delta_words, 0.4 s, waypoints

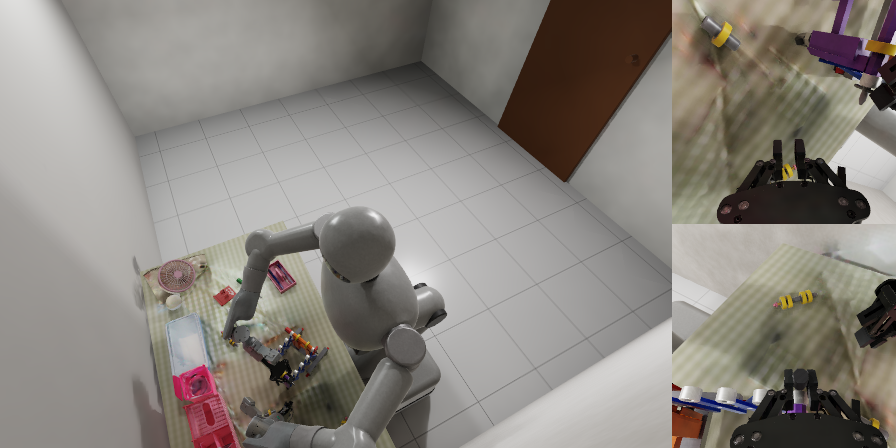R -174 1448 388, 71 50 -49, -57 -1 -82, 12. L -171 1466 280, 18 90 39, 37 -43 83, 12. Camera 1615, 0 79 61, 100 0 0

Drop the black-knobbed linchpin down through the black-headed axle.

R right 1 down 4 tipaway 0 close 3 L close 1
